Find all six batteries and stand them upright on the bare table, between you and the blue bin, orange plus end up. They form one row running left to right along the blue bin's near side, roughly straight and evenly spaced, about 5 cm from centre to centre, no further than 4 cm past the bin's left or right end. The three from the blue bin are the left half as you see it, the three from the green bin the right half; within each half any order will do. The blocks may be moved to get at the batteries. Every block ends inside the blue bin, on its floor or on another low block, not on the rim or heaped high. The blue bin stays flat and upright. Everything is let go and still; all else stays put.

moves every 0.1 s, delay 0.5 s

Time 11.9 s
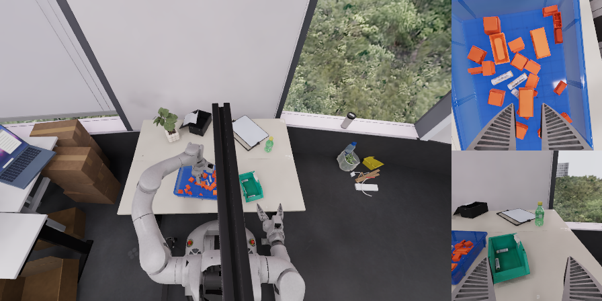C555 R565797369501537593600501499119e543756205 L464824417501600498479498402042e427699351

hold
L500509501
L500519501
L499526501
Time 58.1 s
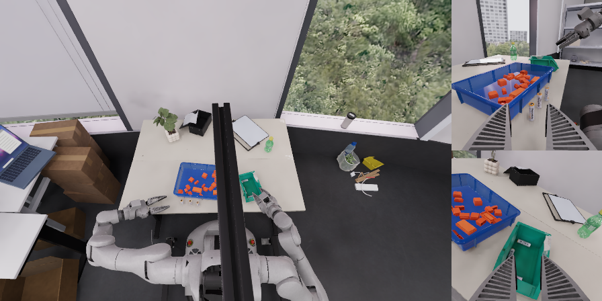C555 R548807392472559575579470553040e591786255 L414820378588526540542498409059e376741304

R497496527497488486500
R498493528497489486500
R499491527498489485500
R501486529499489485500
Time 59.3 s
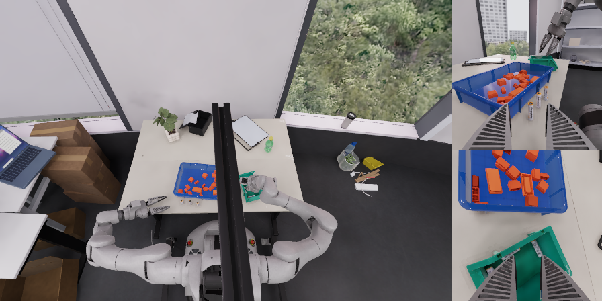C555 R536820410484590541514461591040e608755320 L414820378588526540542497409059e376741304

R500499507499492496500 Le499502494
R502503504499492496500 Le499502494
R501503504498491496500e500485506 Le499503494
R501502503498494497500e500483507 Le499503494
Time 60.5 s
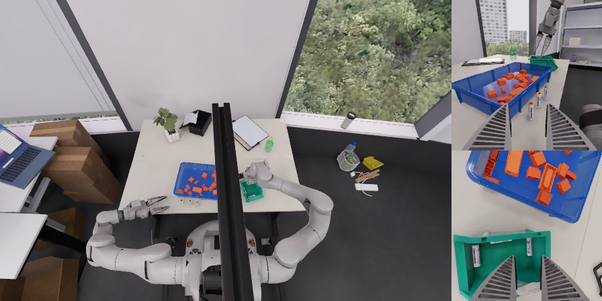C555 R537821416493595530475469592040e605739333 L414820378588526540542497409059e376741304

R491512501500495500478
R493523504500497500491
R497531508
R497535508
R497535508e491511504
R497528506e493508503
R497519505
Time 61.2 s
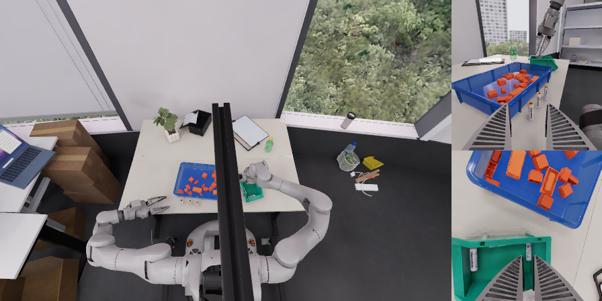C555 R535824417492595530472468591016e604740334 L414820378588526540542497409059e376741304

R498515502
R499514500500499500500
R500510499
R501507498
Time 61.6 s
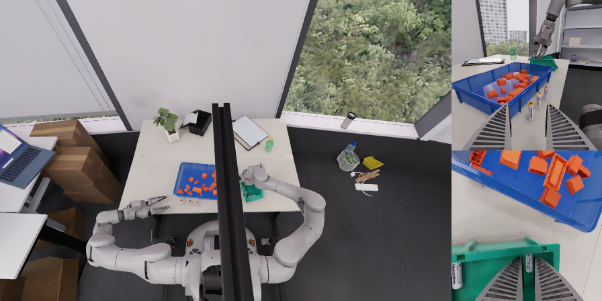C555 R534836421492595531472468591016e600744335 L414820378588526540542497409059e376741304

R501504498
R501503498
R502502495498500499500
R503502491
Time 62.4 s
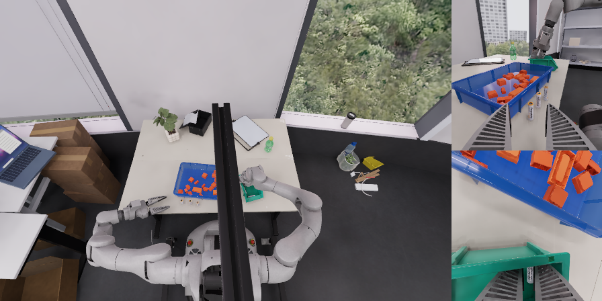C555 R533842422491595531472468590016e599747335 L414820378588526540542497409059e376741304

R501500505501501501500
R498501507503501501500
R499505505
R500507503
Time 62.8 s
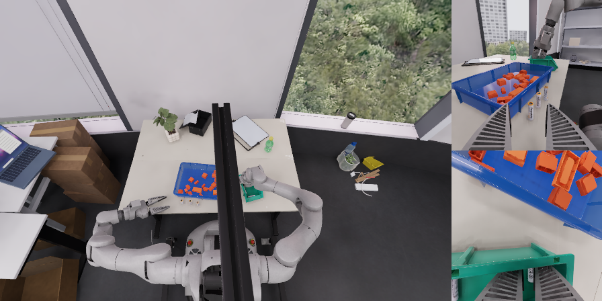C555 R533842420492595529471470591017e599746335 L414820378588526540542497409059e376741304

R501504501
hold
R502500497499500500500
R503500494497500499500
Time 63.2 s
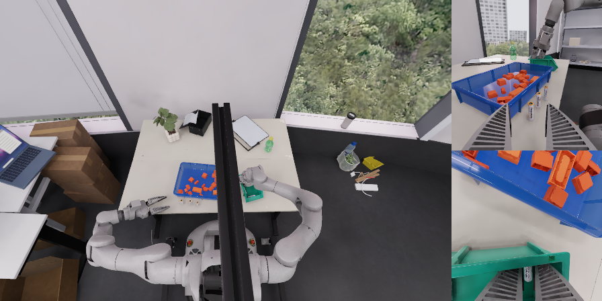C555 R533842422491595531472468590017e599747335 L414820378588526540542497409059e376741304

R503500494
R501501496
R500501498499500500491
R501501498499500500491
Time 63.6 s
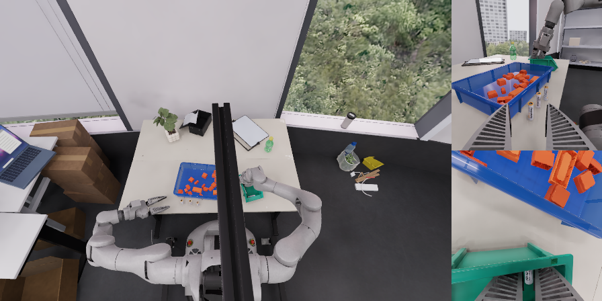C555 R533844422491595531472468590017e598747335 L414820378588526540542497409059e376741304

R501501498
R500501498
hold
R501480498500500500504
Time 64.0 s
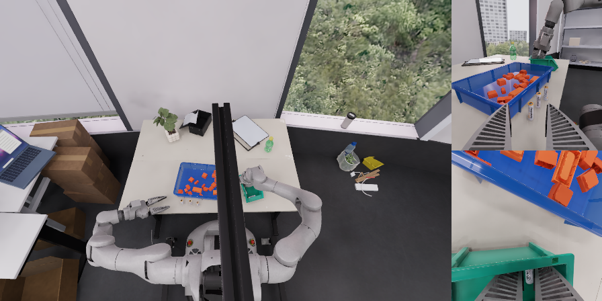C555 R533844421492595529472470591015e598747335 L414820378588526540542497409059e376741304

R501459498
R502447504
R501444507
R501465506
R501485505
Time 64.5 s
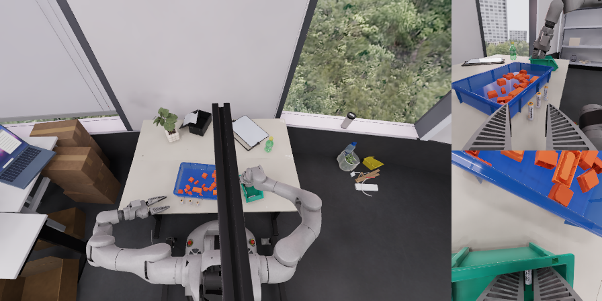C555 R533843420492596528471470591012e599746336 L414820378588526540542497409059e376741304

R501496502
R501497502
R501497502
R501497502
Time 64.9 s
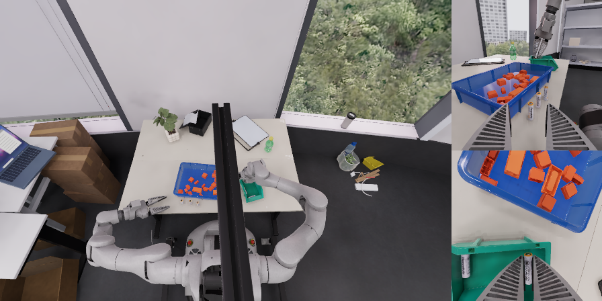C555 R533827419492596527471471591012e601740337 L414820378588526540542497409059e376741304

R500497502
R500498501
hold
hold
hold
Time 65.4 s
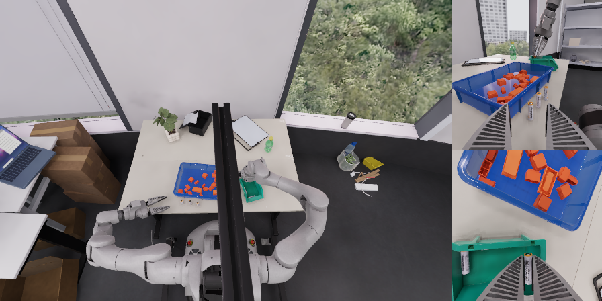C555 R533824420492596529471470591012e601738337 L414820378588526540542497409059e376741304

R492493495500501508500
R483486489499501516500
R481492484499501518500
R480498482499502518500
R478501479498502519500
R477503479498502519500
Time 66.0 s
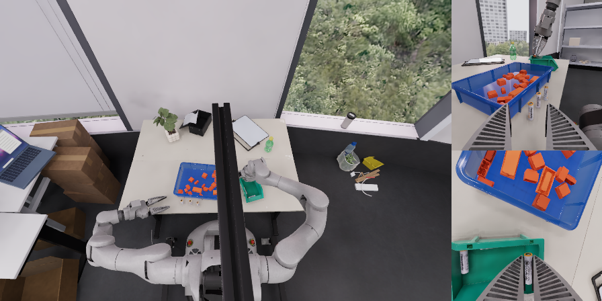C555 R532822420490595529473469591012e602738336 L414820378588526540542497409059e376741304

R476505478498502518500
R474505477498502518500
R473505476499503519500
R473505476499503519500
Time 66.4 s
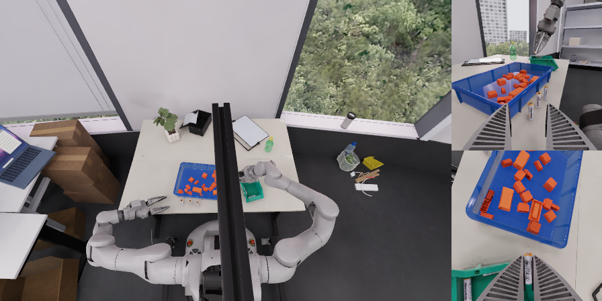C555 R523816414466590528484465592012e609740327 L414820378588526540542497409059e376741304

R474506474498503518500
R473504475498504518500
R472504474498504519500
R471506473498504519500e502518474
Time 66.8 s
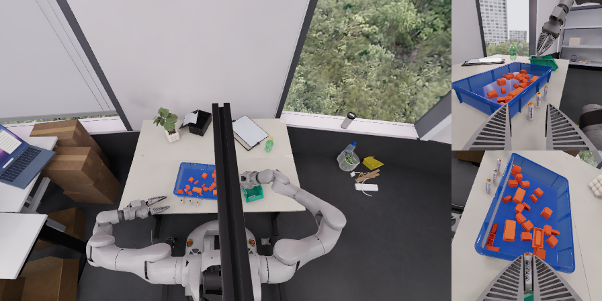C555 R512815407444578528497464593012e615744317 L414820378588526540542497409059e376741304

R472508471497505519500e500520476
R471510470496506519500
R472511471497506518500
R471510472497506518500
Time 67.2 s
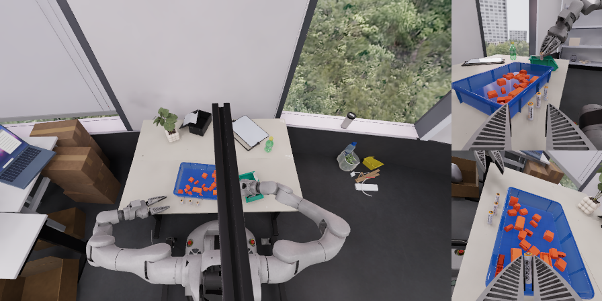C555 R500814398426560531512466593012e619748307 L414820378588526540542497409059e376741304

R471514474497507518500
R471517476497507518500
R471520477496508518500
R472522479496509518500e469546479
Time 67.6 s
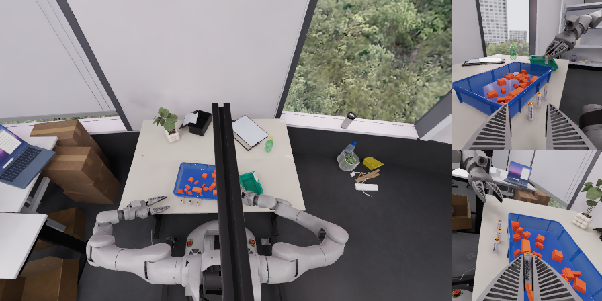C555 R489814390416540536527473592012e619755298 L414820378588526540542497409059e376741304

R475524481496509517500e463546477
R479523486496509515500
R485516490497506511500
R492512496499502505500
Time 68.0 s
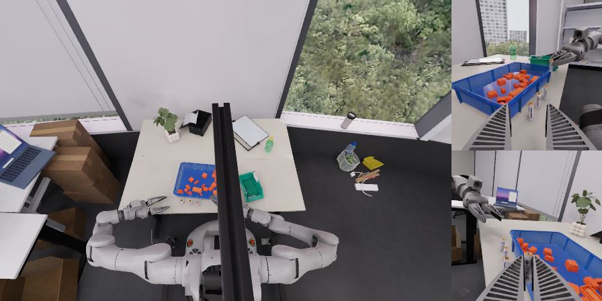C555 R479817383413519545542484589012e613766293 L414820378588526540542497409059e376741304

R497512501
R498511502
R498507502
R498505502
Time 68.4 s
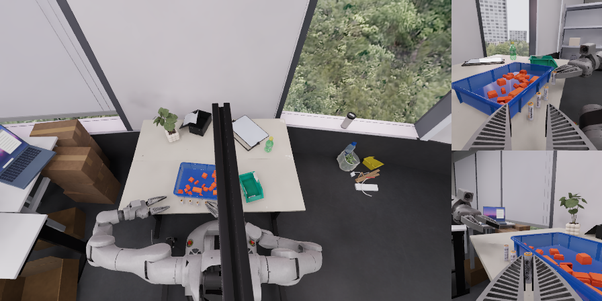C555 R472825378417503555555499584012e601781286 L414820378588526540542497409059e376741304

R499505501
R499505501
R499504501
R498502500
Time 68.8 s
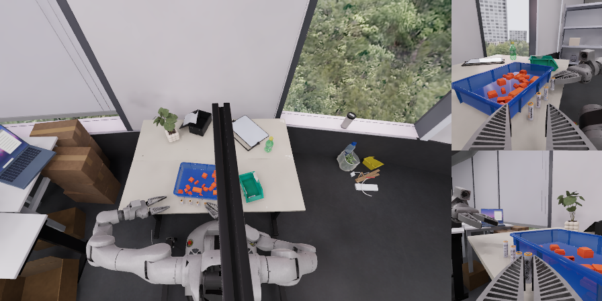C555 R471830379417502556556500583012e596785285 L414820378588526540542497409059e376741304

R498502499
R498503499
R499502499500500501521
R499500498500500501521
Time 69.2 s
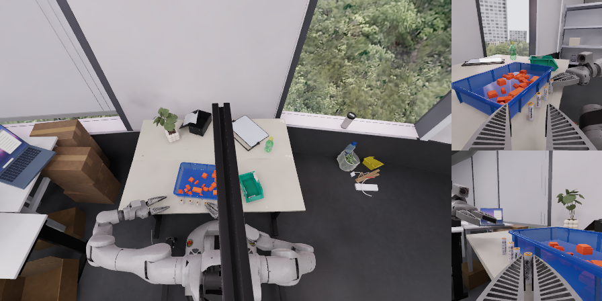C555 R471833380417502556556500583012e594787286 L414820378588526540542497409059e376741304

R498500497500500501513
R498500497
R499500497
R499500497
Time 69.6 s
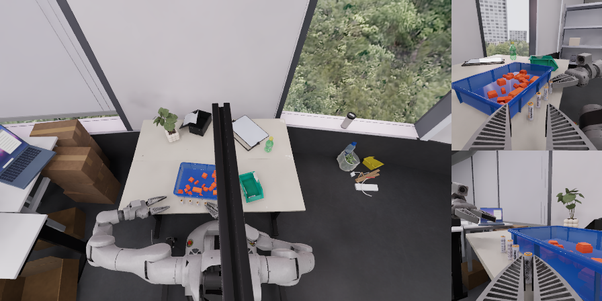C555 R471834381417502556556500583015e593787286 L414820378588526540542497409059e376741304

R499501498
R499501498
R499500498
hold
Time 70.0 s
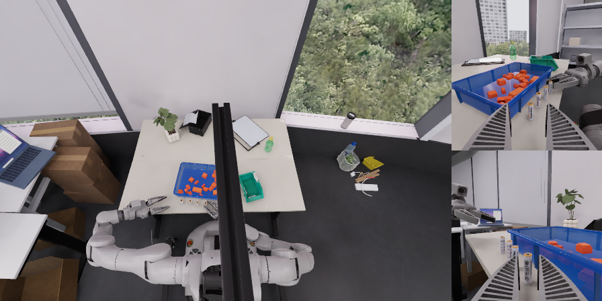C555 R471834381417501556556500583031e592788286 L414820378588526540542497409059e376741304

hold
hold
hold
hold
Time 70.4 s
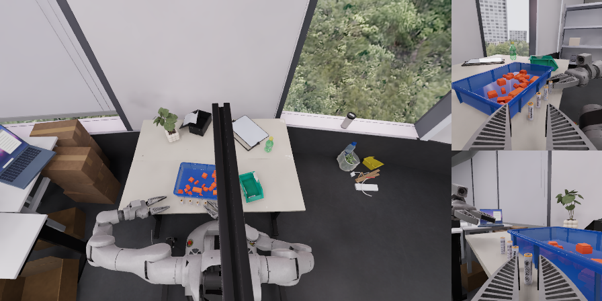C555 R471834381417501556556501583031e593787286 L414820378588526540542497409059e376741304

R506499496
R513498491
R517489488
R518480488
R516479492504494502510
R514482496509488505510
R513479506508485505505
R510477510505483504500
R509478517501482500500
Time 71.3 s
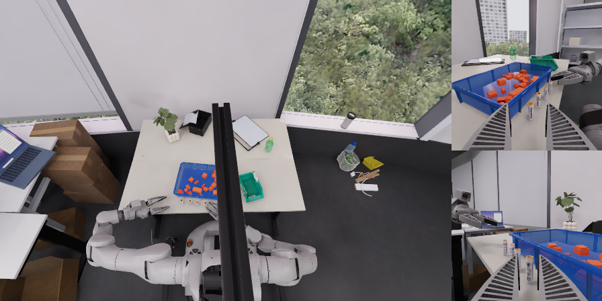C555 R475829377417500556556501583031e597785285 L414820378588526540542497409059e376741304

R508480522497482497500
R508486526494484493500e505485533
R508491527492486491500e502484533
R508493529491488490500
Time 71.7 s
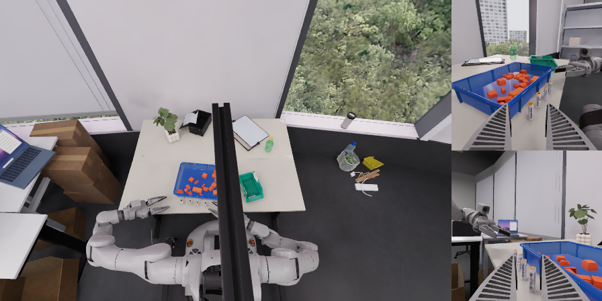C555 R480822374409491540540499592039e599783289 L414820378588526540542497409059e376741304

R508495530491488489500
R507498530491489487500
R504498530491490486500
R505498528492492485500
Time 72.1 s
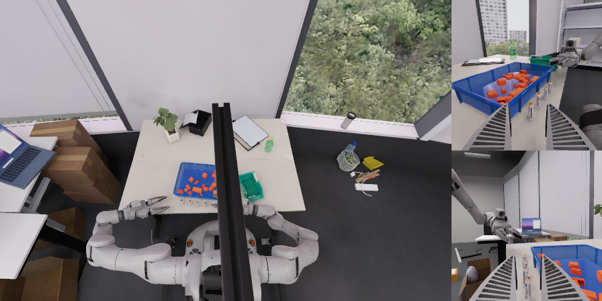C555 R482817380401498516516504599039e599778302 L414820378588526540542497409059e376741304

R505498526494493484500
R507498523495493483500
R507497522495494482500
R508497520497495482500
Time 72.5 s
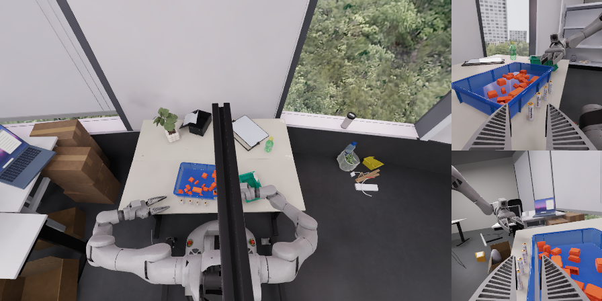C555 R485817390401516498501517599039e596771317 L414820378588526540542497409059e376741304

R509496517498496482500
R511495514499496481500
R512494513500496481500
R514493511501497481500
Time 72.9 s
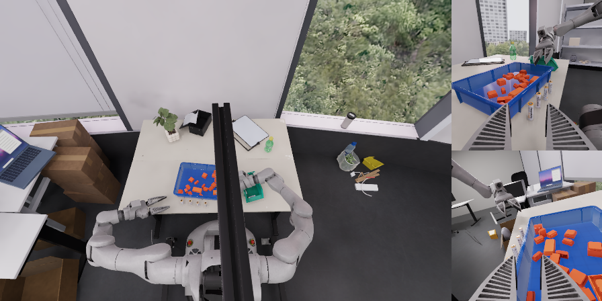C555 R488820398408538486496527596039e590763331 L414820378588526540542497409059e376741304

R516493509502497481500
R517492507503496481500
R518492506504496481500
R520491503505496482500e497465511
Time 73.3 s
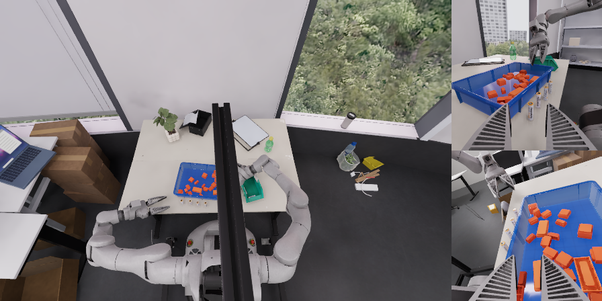C555 R492822402423560479498531595039e585752342 L414820378588526540542497409059e376741304

R522491502505496482500e498464510
R524488504506495482500
R526489502507494482500
R529491499507493483500
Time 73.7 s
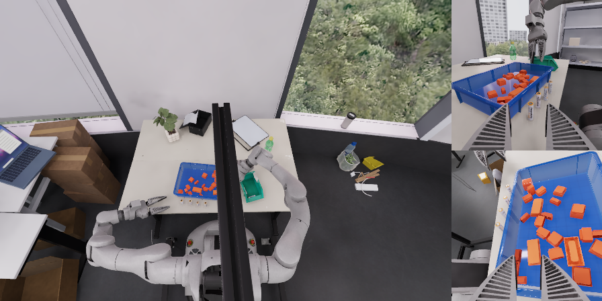C555 R500823405444580477502529596039e581741348 L414820378588526540542497409059e376741304

R532491498507492484500
R534491498506491485500e503468501
R534492497505490486500e502468500
R519490502504493491500
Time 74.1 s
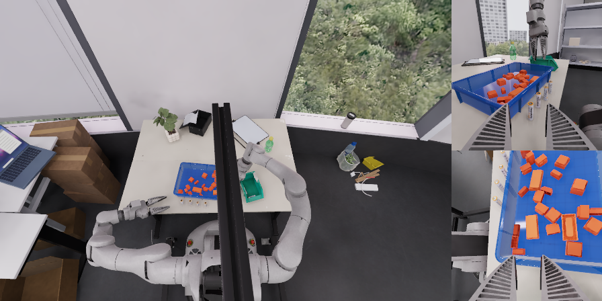C555 R509822404465591479502523597039e581730351 L414820378588526540542497409059e376741304

R515493502502493493500
R519497498500492492500
R517498497499491493500e494482501
R511497499500494496500e494481501
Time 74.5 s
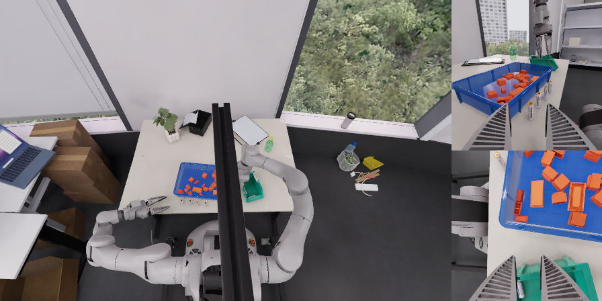C555 R525822401493599485494515599040e582720351 L414820378588526540542497409059e376741304

R507494504500495497500
R507496502498495496500
R507498501498495496500
R506498501499496497500e490489502
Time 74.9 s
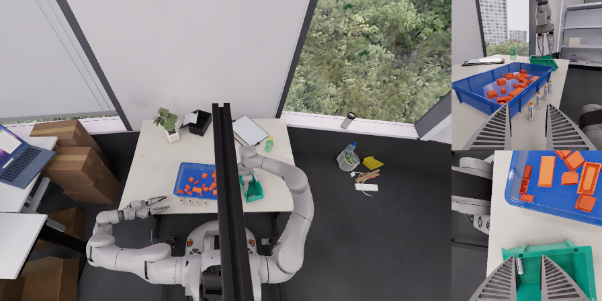C555 R534822400506599486485515598040e581714352 L414820378588526540542497409059e376741304

R506499500498497498500e490486502
R502495505499497498500
R502496504500497498500
R504498501499497498500
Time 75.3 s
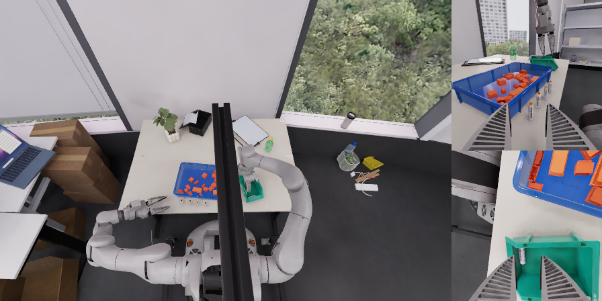C555 R538822400513598485479517596040e579710352 L414820378588526540542497409059e376741304

R504498501e492490501
R501498501e493490501
R497495505
R497496504
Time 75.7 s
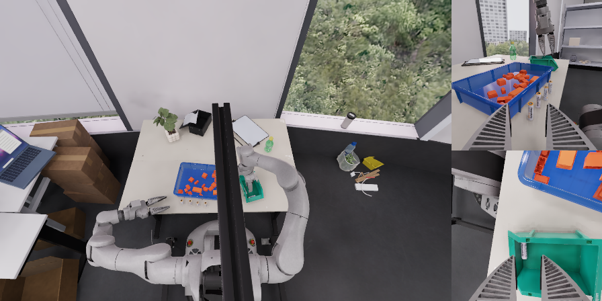C555 R540822399517597483475521595040e575707353 L414820378588526540542497409059e376741304

R497497503
R497497502
R498498501
R498499501
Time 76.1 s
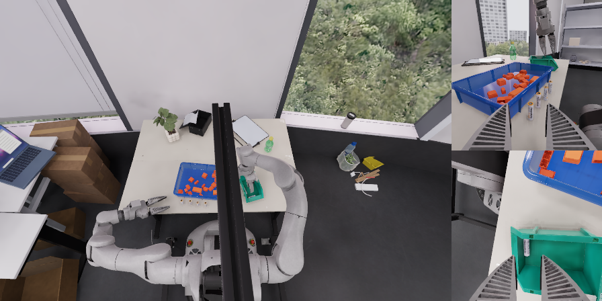C555 R543823398519596482474523594040e574705353 L414820378588526540542497409059e376741304

hold
hold
hold
hold
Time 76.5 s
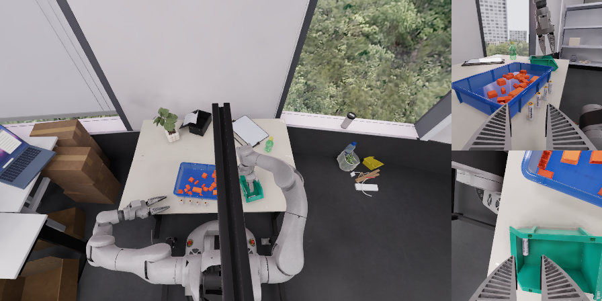C555 R542822399519597482474522594040e573705353 L414820378588526540542497409059e376741304

hold
R501514496499500499478
R502529493498499499478
R503525493498499499492
R505526493
R507533493498499498500e493515503
R508525493497500498500e492510503
R503517495
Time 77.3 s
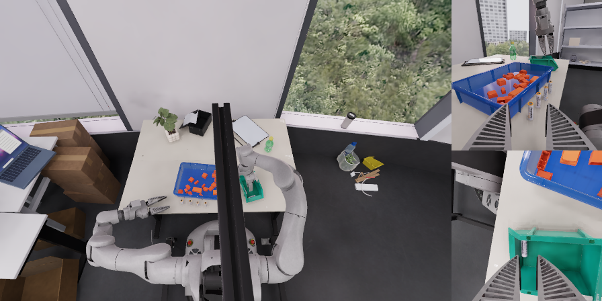C555 R541825399519597482473522594021e573706354 L414820378588526540542497409059e376741304

R503516496
R505516494
R506514495
R505510497
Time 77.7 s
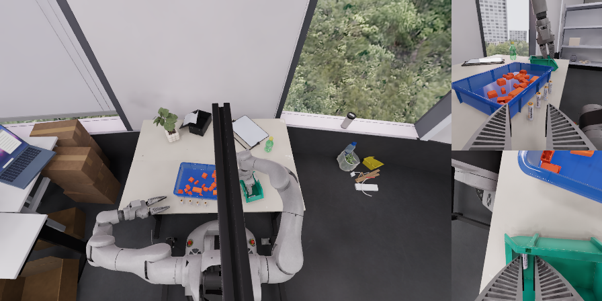C555 R542835396520596480473525593017e571712355 L414820378588526540542497409059e376741304

R505508499e495499501
R505505500e495496501
R500500500500500500500
R500500500
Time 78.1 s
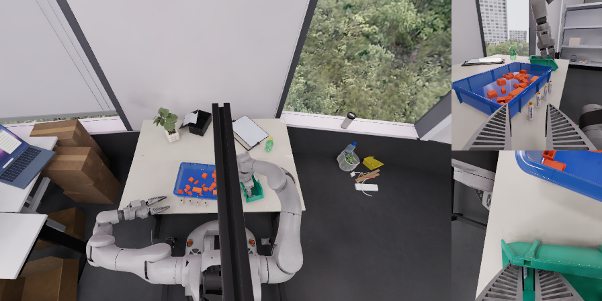C555 R542840395520596480472525593017e569714355 L414820378588526540542497409059e376741304

R502501499
R503501499
R503501499
R504501499
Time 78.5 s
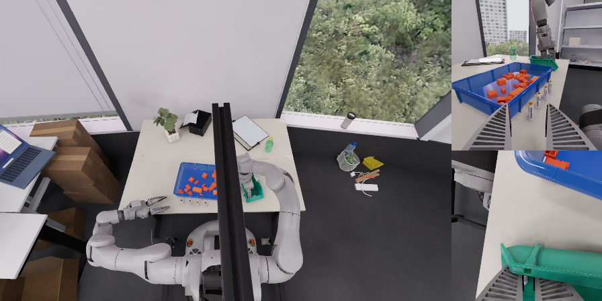C555 R541842394519596478473526593017e568715355 L414820378588526540542497409059e376741304

R509499500
R515497501500500498500
R513499500
R508502498
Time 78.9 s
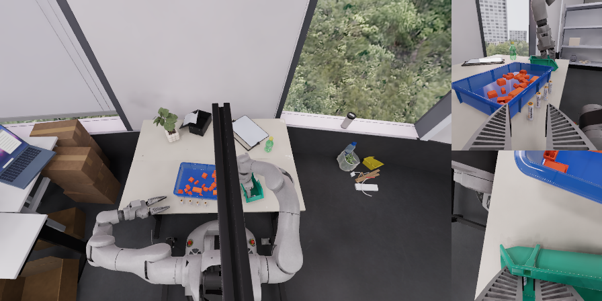C555 R541842394519596479472526593017e568714355 L414820378588526540542497409059e376741304

R505504499
R505504501
R505504502e495498501
R504503501e494496501
R503502505502499499500
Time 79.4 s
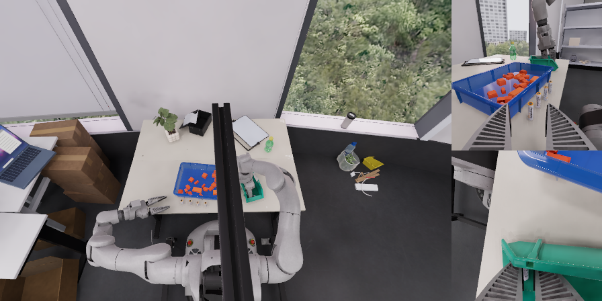C555 R543842394520596479473526593017e569713355 L414820378588526540542497409059e376741304

R502502508503500500500
R502499507
R503497505
R504498501
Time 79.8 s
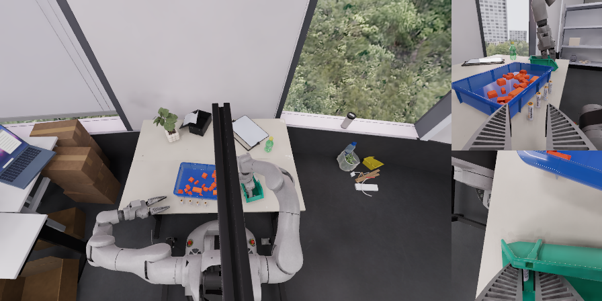C555 R543842395520596479473526593017e568713355 L414820378588526540542497409059e376741304

R505499497
R506500494498500498500
R507501492497501498500
R506506493
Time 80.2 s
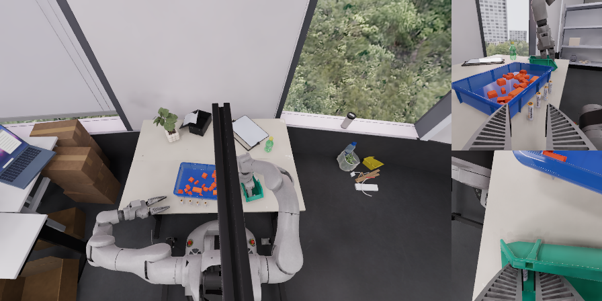C555 R543842396520596481472524593018e567712355 L414820378588526540542497409059e376741304

R505510495
R504508497e495502501
R504505500e494498501
R502503504501499499500
